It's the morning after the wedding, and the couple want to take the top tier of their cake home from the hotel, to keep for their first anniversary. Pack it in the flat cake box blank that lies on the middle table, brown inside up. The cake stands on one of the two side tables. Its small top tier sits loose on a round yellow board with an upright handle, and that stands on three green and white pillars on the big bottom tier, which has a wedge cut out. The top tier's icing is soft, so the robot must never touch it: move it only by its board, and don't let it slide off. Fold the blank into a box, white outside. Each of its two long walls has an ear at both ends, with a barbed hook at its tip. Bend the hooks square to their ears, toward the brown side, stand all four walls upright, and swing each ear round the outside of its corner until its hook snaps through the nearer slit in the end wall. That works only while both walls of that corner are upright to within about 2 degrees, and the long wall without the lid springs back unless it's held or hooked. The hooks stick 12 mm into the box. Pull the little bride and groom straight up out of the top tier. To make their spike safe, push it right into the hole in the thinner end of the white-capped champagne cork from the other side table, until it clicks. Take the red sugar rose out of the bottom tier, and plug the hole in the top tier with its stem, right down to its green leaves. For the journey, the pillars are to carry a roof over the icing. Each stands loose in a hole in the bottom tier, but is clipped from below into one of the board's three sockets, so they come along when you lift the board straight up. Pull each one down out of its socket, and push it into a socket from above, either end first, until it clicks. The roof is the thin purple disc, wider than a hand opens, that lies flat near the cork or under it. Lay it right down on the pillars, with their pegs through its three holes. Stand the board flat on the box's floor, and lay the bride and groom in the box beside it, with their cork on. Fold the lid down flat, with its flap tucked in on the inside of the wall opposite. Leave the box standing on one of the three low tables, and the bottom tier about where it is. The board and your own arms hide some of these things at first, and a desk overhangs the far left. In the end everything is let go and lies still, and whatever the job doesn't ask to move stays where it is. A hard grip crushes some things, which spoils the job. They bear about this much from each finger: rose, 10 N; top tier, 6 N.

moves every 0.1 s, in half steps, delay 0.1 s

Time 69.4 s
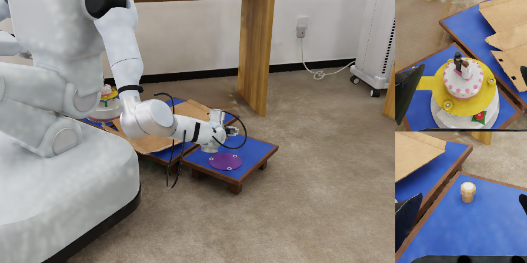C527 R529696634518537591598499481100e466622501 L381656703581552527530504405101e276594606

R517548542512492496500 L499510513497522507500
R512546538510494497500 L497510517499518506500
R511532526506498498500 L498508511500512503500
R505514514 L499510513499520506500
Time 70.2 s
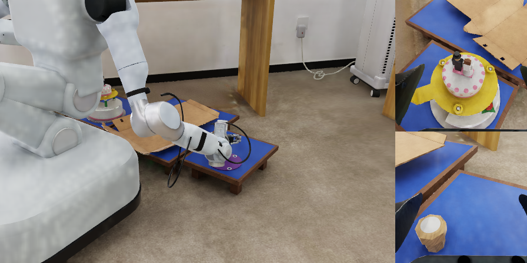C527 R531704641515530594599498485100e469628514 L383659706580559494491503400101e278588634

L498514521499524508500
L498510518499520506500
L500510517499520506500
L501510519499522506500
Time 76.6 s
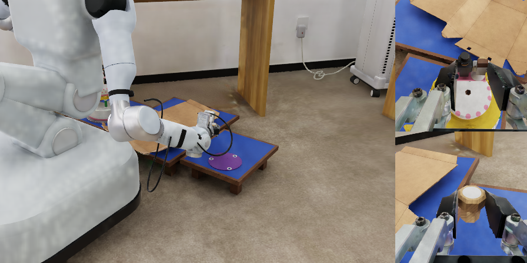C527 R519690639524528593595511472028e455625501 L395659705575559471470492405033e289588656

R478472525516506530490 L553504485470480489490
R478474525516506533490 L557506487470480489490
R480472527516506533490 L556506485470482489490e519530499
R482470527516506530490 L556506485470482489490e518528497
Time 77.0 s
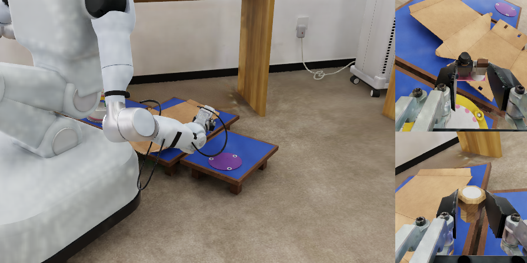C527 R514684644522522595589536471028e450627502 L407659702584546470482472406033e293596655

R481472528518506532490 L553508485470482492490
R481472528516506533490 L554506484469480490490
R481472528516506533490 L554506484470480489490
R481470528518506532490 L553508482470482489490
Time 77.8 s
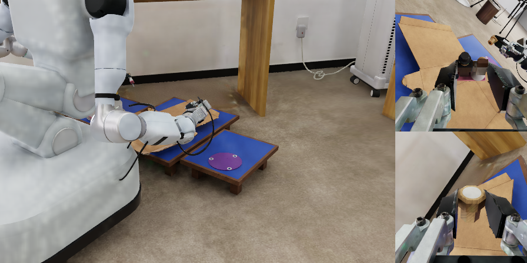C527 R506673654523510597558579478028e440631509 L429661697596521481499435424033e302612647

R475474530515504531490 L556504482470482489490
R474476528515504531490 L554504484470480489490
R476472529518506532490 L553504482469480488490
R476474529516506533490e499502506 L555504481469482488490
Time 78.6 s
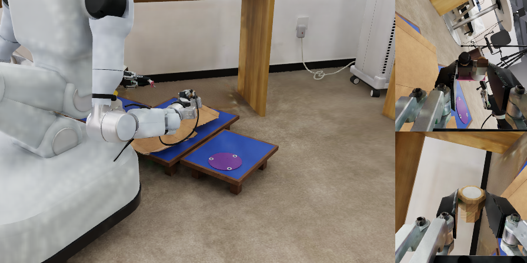C527 R496664666529500596516599495028e436633514 L451662692600502503503408460033e314628629

R444492542515504528490e498506518 L554502479469480488490
R461498528508500514490 L552500476472482488490e534524454
R484498512 L544502479477486492490e528518463
Re541498488 L537502479481490494490
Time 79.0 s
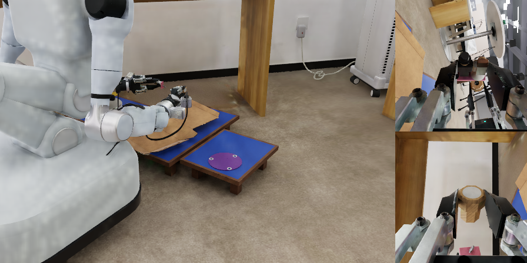C527 R489664671530497595504600501028e435634516 L461663688599496516500402479033e321634620

Re550496484 L530500484485492496490
R496500501 L522500487489492495490
L517498490492494496490
Re537496491 L515500490492496499490
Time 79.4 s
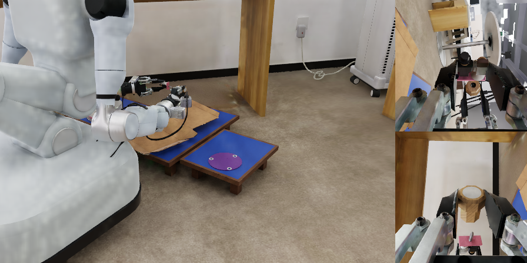C527 R489663671530497595504600502028e440634515 L467663685598495521497401488033e325636614

R503502498e545494488 L511500492493496497490
L513498491493496497490
L511500492493496497490e502500499
L511500492493496497490e500500503
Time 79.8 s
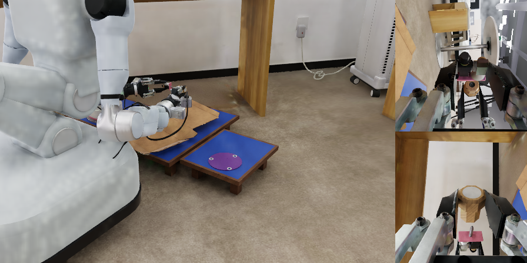C527 R489663671530497595504600502028e444634514 L469663684597494525496400493033e327637612

Re534494493 L508500494
Re533496494 L504498499
hold
hold
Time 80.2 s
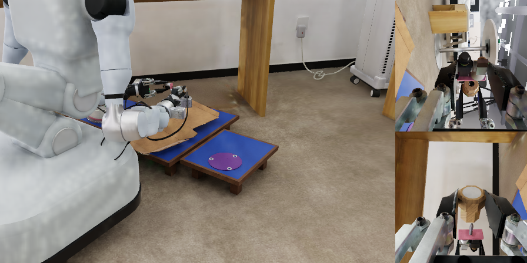C527 R489663671530497595504600502028e447633514 L470664683597494525496400494033e327637612

hold
L506496498501500502490
L511496495503502505490
L514492492505504504490
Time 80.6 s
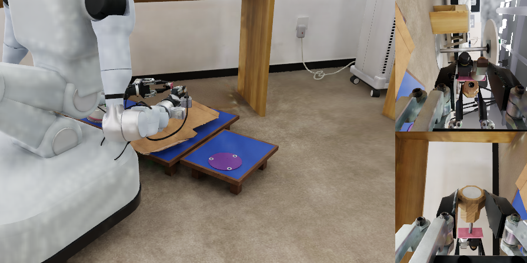C527 R489663671530497595504600502028e447633514 L471663683597496525497400493033e327637613

L513490494505504504490
L513496494
L513498491e498498514
L516500488e499498513
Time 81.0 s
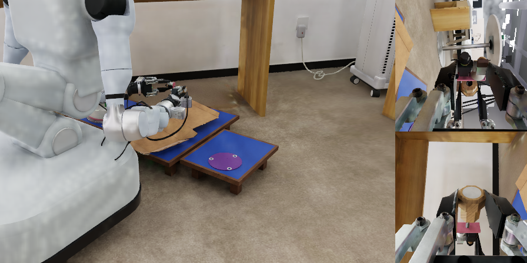C527 R489663671531497595504600502028e448633514 L474662682597496524498400491033e327637614

L516502484
R496500501 L521502481
R492498503 L524502475
R488498504 L529502472
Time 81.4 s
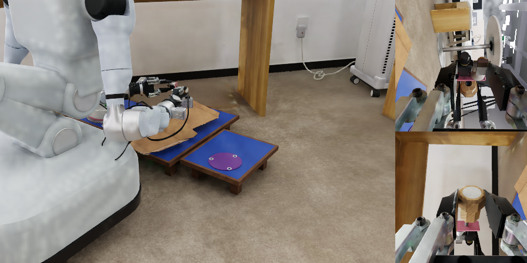C527 R492664670532497595505600501028e448633514 L476662681597497525499400491033e328637615

R483498504 L528502470
R477498506501494502490 L525502470e504500512
R473498510501494502490 L521504471498506501490e500498517
R470498509501492502490 L520506469498508501490
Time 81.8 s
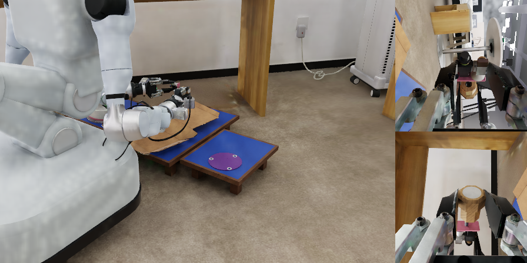C527 R494664669534498594505600501028e448633514 L478662680597497526499400491033e329637615

R468496510501492502490 L518502470500506500490
R466494511501492502490 L518498473500506500490
R466494511502492503490 L514494471497506500490
R466494511502492503490 L511492468497506500490e494496509
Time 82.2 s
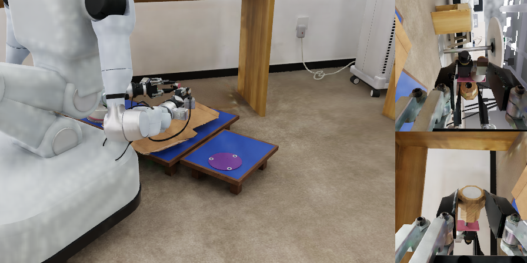C527 R494664669534498594505600500028e448633513 L479663681597498526500400491033e329637617

R466492511501492502490 L510494466499508498490e493496510
R468494510501494502490 L511500463499508498490
R483498504 L506500481
R488502504 L506502484
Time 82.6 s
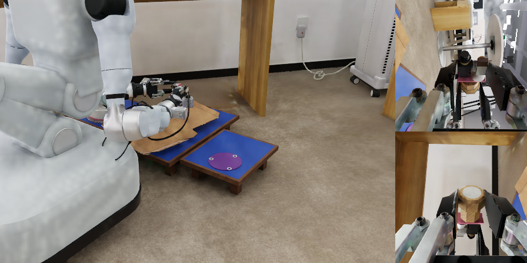C527 R491663671531498595504600501028e448633514 L479662678597497524499400491034e328637618

R490502503 L506502484
R490500503 L506502484
R490500503 L506500484
R490500503 L506500484
R490500503 L506500484
R491500501 L506500484
R491500501 L506500484
R491500501 L506500484
R492500503 L507500485
R492500503 L507500485
R492500503 L506500484
R491500501 L504500485
R491500501 L505500487
R492500503 L505500487
R492500503 L505500487
R492500503 L510504486
R492500503 L512508486
R492500503 L515502490
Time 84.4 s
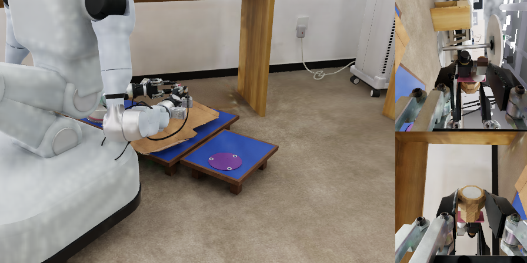C527 R491664671532498595504600501028e448633514 L480663678597497524499400492034e329637617

R490498503 L514496495
R490496503 L509490489
R490496503 L503488483e491496509
R488498504 L501494480e489496508
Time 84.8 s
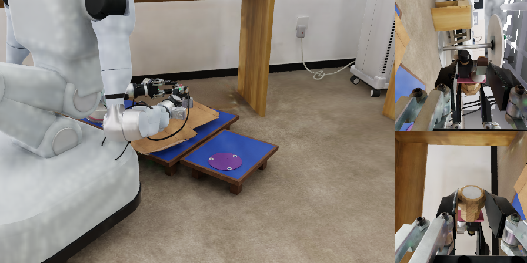C527 R491663671532497595504600501028e448633514 L480662678597498525500400492033e329637618

R491502501 L500504476
R493502500 L504504475
R494502502 L508502480
R494500502 L511502485
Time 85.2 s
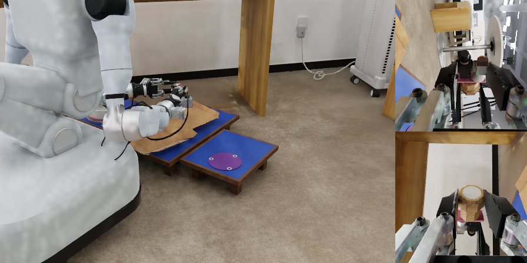C527 R490663671531498595504600501028e448633514 L479662678597497525499400491033e328636619

R494500502 L511502485
R494500502 L510500483
R492498503 L508498484
R492498503 L508498484
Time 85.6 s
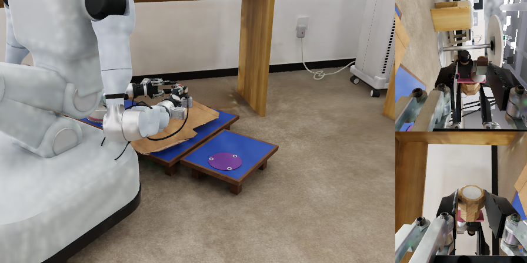C527 R490664671532498595504600501028e448633514 L480663678597497525499400492033e328636619

R492498503 L508498484
R492498503 L508498484
R492498503 L508498484
R492498503 L508498484
R492498503 L508498484
R492498503 L508498484
R492498503 L508498484
R492498503 L508498484
R492498503 L508498484
R492498503 L504498488
R492498503 L499498491
R492498503 L495498493
R494498502 L492498496
L492500499
L490500500
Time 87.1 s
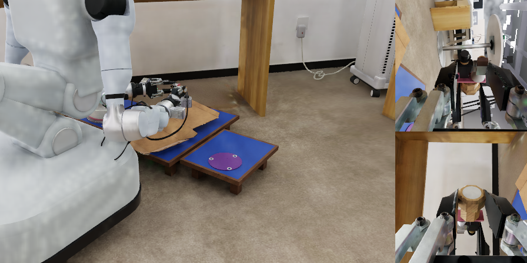C527 R489663671530498595504600501028e448633514 L478662678597497524499400492033e327636620

L494502499
R506502498 L496502498
R506502498
R506502498
R506502498
R506502498
R506502498
R506502498
R506500498
R506500498
R504500499
R504500499
R504500499
R503500498
hold
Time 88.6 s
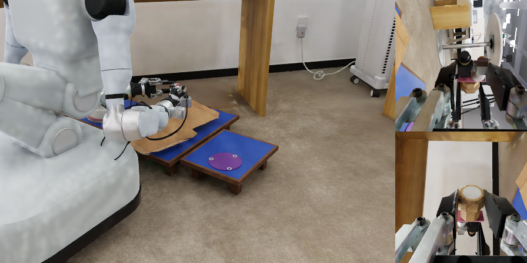C527 R488663671530498595504600501028e448633514 L478662678597497523499400492033e326636620

hold
L498500504
L495500506
L495500506
L496498505
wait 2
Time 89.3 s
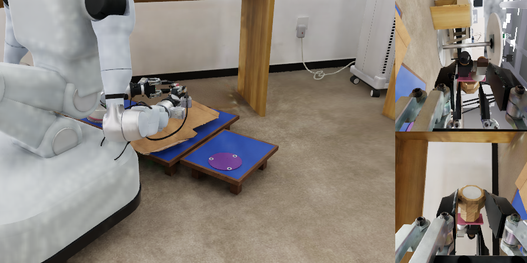C527 R489663671531498595504600501028e447633514 L477662679597497523499400492033e325635620

hold
L491498509
L483500514
L480500517
L490500510
R492500503 L493498507
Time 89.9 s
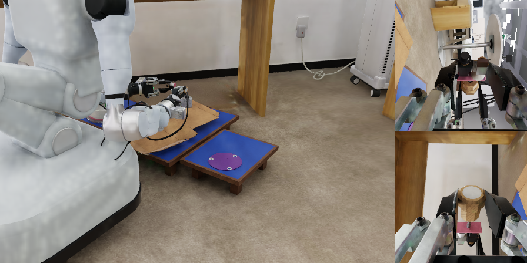C527 R490663671531498595504600501028e448633513 L474663681597497523499400492033e324635621

R492500503 L493496510
R492500503 L489498512
R495500503 L489498512
L488500511
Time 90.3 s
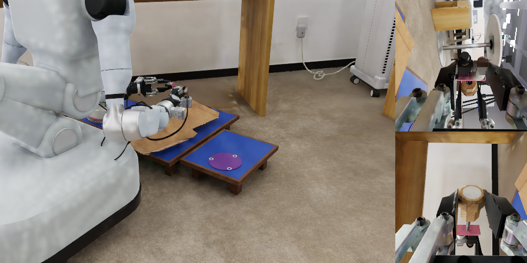C527 R489664671531498595504600501028e448633514 L472662682597497523499400492033e323634622

L494498509
L500498503
L501498502
hold
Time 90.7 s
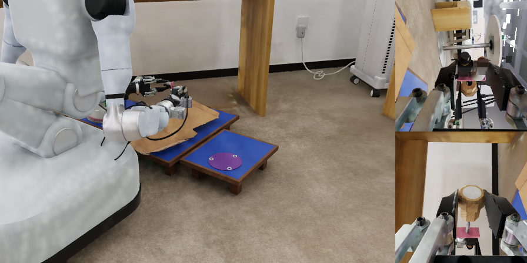C527 R489664671531498595504600501028e448633514 L471662683597497523499400492033e322634622

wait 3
L511500495
L519502489
L523502484
L521502485
L523502484
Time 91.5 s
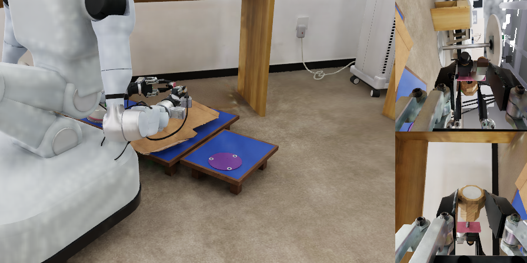C527 R489664671531498595504600501028e448633514 L474662681597497523499400492033e324635621

L523500481
L523500481
L522500482
L521500481
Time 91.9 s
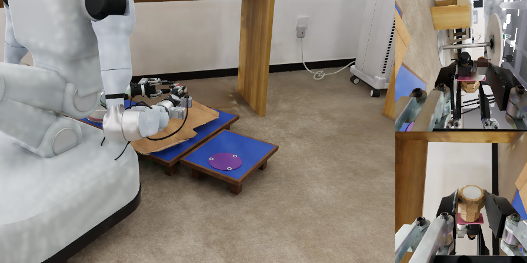C527 R489664671531498595504600501028e448633514 L478663678597497523499400492033e327636620

L519500479
L517504478
R493500500 L515506480
R491498501 L515502482
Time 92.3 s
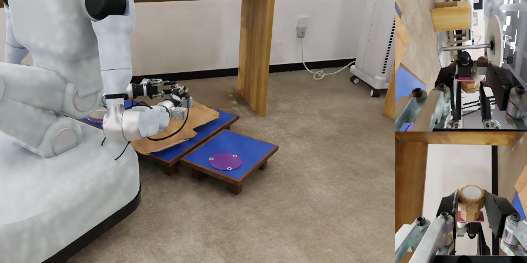C527 R491664671532498595504600501028e448633514 L480663677597497525499400492033e328636619

R490498503 L514496485
R488498504 L510494483
R488496504 L506492481
R486496505 L504496478
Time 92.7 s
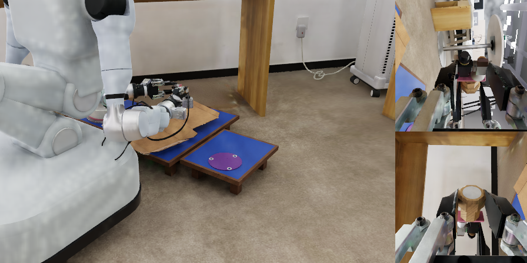C527 R491664671532498595504600501028e448633514 L480663677597498525500400492033e328636619

R485498503 L503502476
R487500502 L507502478e497498510
R488500504 L509500481e499498513
R491500504 L511500480
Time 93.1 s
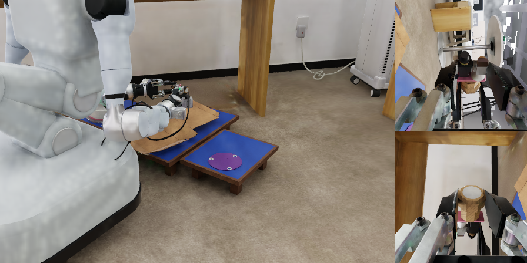C527 R491664670532498595504600501028e448633514 L480663677597497525499400492033e328636620

R490500503 L509500481
R488498504 L509500481
R488498504 L509498481
R488498504 L509498481
R489498505 L509498481
R489498505 L509498481
R488498504 L509498481
R488498504 L509498481
R488498504 L509498481
R488498504 L509498481
R488498504 L509498481
R488498504 L509498481
R488498504 L505498487
R488498504 L500498490
R488498504 L500498490
R492498503 L500498493
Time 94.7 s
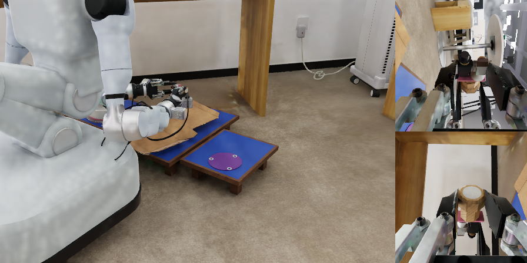C527 R490664671531498595504600501028e448633514 L479663677597497524499400492033e327636621

R494498502 L498498497
R494498502
L501500494500502500507
L503500493
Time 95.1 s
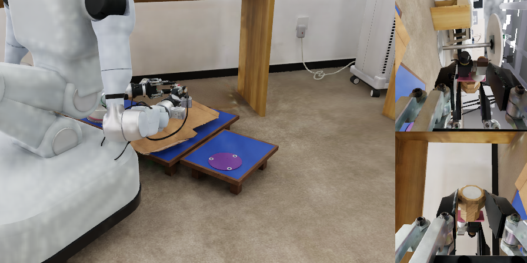C527 R489664671531498595504600501028e448633514 L479663678597497524499400492033e326635621

L503500493
L503500493
L504500495
L504500495500502500525
L503500493500502500525
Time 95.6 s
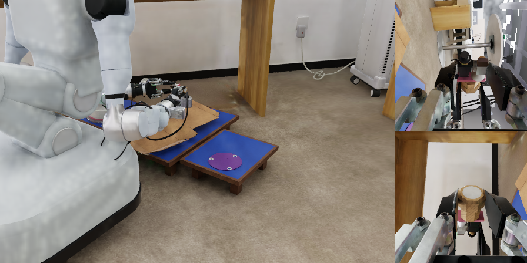C527 R488663671530497595504600502028e448633514 L479663677597497523499400492040e326635621

R512504496 L500500500500500500519
R515504494 L500500503500500500505
R514502495
R508502497
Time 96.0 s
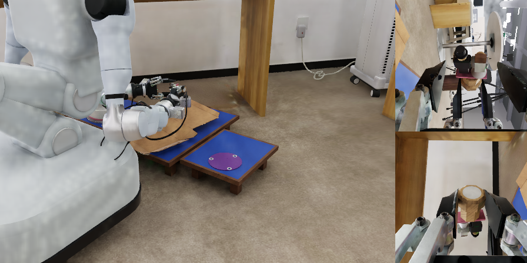C527 R488663671530497595504600501028e447633514 L479662677597497522499400492058e327635621

R504502499
hold
hold
hold
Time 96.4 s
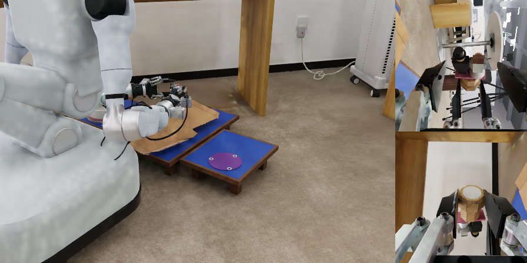C527 R489664671531498595504600501028e448633514 L479663677597497522499400492058e325635622

hold
L470500509
L441498517
L438500517
Re518498497 L442498514506502505500
Re520496498 L438498519511504509500
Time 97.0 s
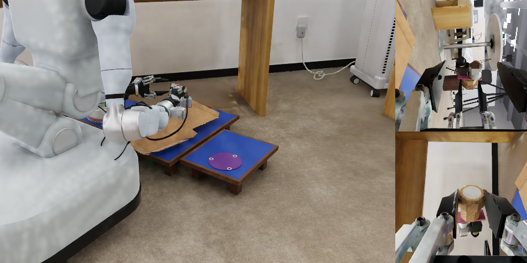C527 R490664671531498595503600501028e448633513 L468663680598498522500400491058e318632623

R494498502 L451498520510504507500
R490510493488490496490 L455496520514508512500
R487520485475480496490 L446498524519512521500e454464528
R492512486482486495490 L460498523515506514500e468476518
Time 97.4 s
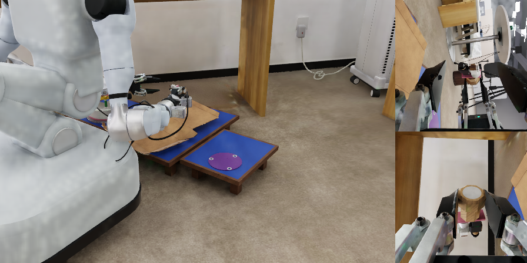C527 R488667670524506597505600492028e453631511 L457663685598507517510403479058e309626628

R490508485484488494490 L463496521516506513500
R483522483475482496490 L450500523522512521500
R490512485483486497490 L461498525516508516500
R492508486483486497490 L466494521515508514500
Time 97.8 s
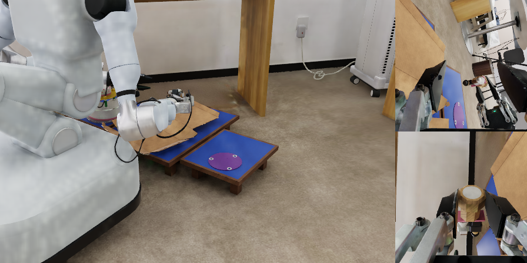C527 R486669668515518597510598481028e461627506 L448662691598516513519407467058e301618634

R486520483475482496490 L451502520519512521500
R492508489484488494490 L460498526516508516500
R490506490484486494490 L463496521516508516500
R484520484475480496490 L452500522522512521500e471458521
